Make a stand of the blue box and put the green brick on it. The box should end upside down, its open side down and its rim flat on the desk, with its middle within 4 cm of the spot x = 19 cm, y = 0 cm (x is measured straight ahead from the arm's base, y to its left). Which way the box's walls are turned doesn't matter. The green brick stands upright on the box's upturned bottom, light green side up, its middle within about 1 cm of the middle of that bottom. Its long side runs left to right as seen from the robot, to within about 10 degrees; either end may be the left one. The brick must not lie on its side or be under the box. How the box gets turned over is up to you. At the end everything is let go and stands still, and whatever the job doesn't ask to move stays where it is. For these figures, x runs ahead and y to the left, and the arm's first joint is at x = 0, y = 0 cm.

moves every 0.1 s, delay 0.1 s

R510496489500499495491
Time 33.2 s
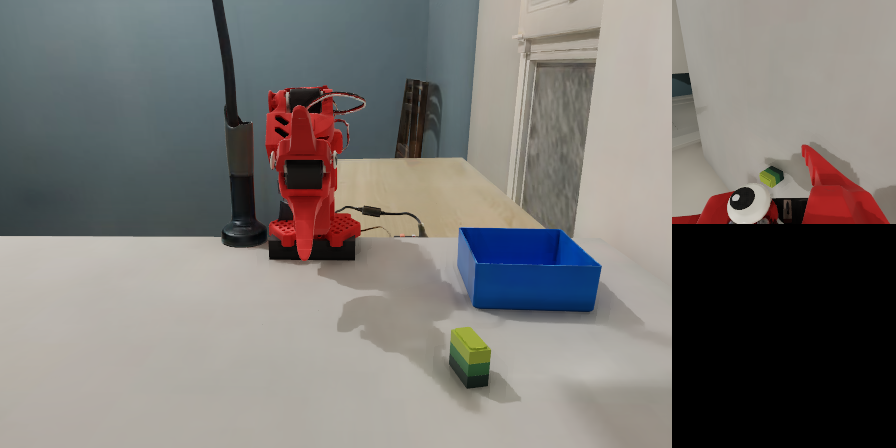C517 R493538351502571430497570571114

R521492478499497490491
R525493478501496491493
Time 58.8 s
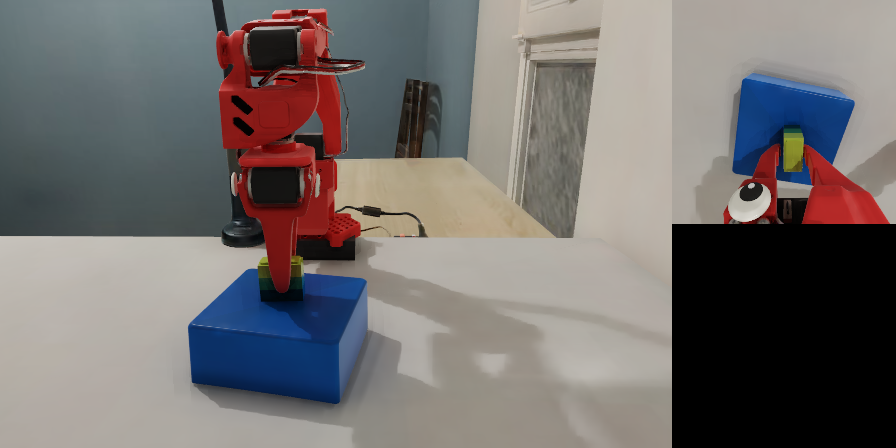C517 R490540338501600501503499600021

hold
hold
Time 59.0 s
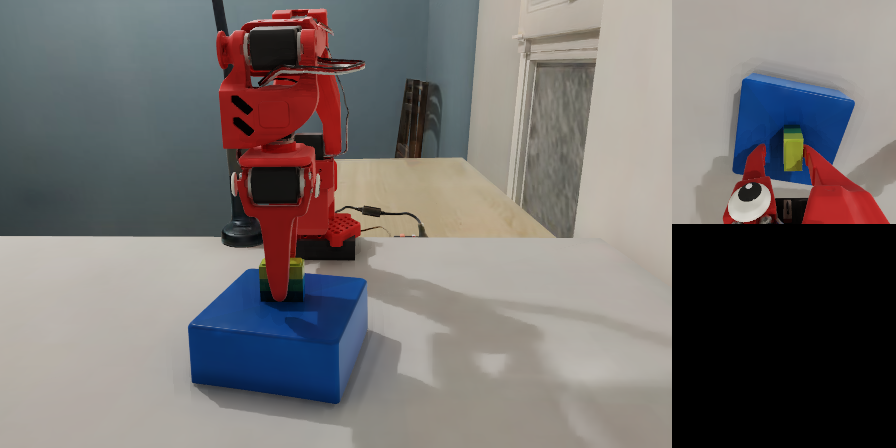C517 R490540338501600501503499600029

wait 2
R500491502498500500505
R500481504495499500505
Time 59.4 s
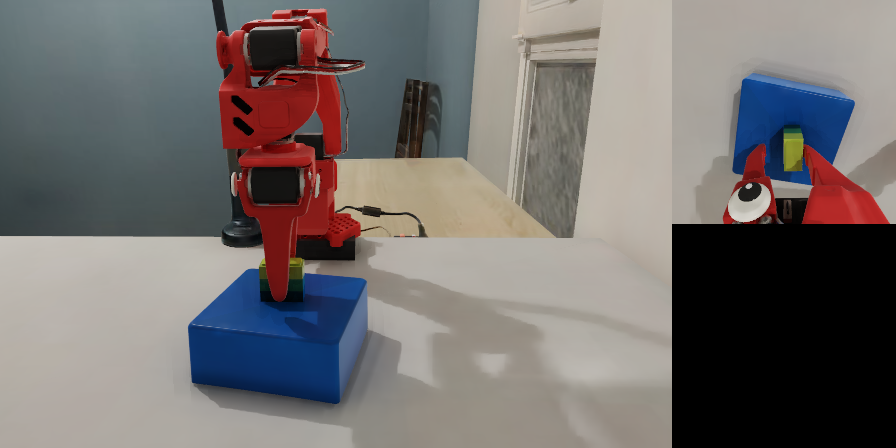C517 R490540338501600500503500600030

R500470511491500500509
R500465517488500500507
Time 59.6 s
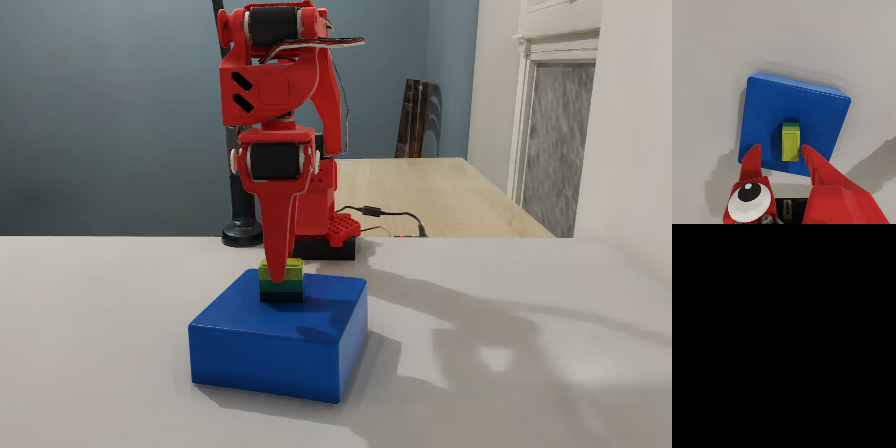C517 R490533339501600493503507600035

R500478511492500500505
R501494504
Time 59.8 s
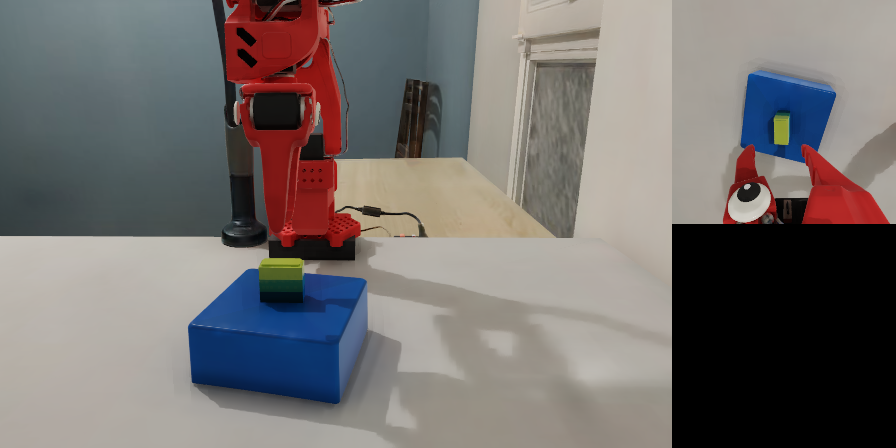C517 R490527341500599484503516599039

hold
hold
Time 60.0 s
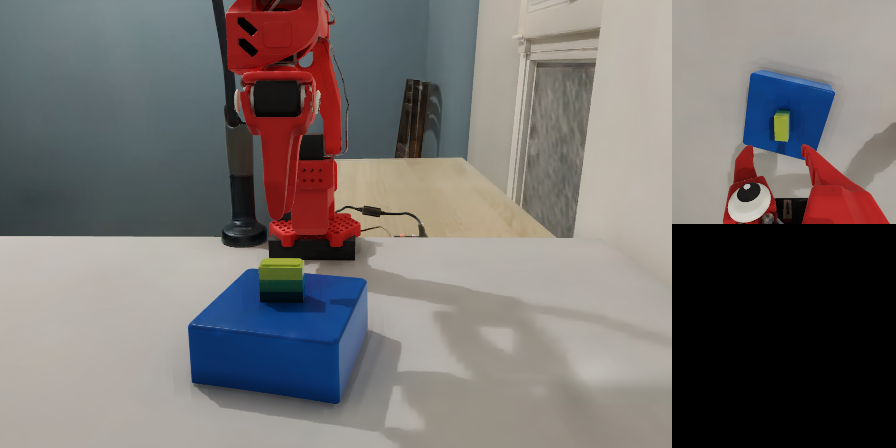C517 R490528342501599485503515599040

hold
hold
hold
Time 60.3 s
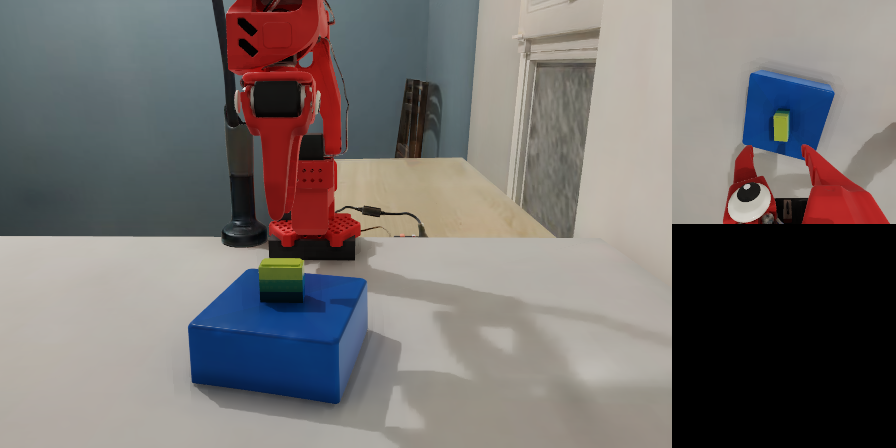C517 R490528342501599485503515599040

hold
hold
